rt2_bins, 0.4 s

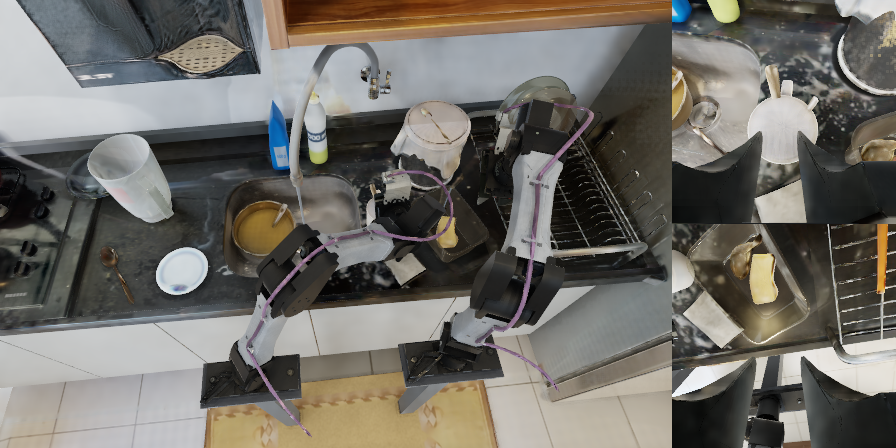R 279 -335 247, 39 -5 -92, -20 -98 -4, 42. L 363 -123 124, 93 11 -36, 12 -99 1, 33. Camera -196 34 983, 52 -3 -85, -9 -100 -2

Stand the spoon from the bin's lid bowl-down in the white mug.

0 200 133 139 126 98 168 158 92 151 192 113 117 127 159
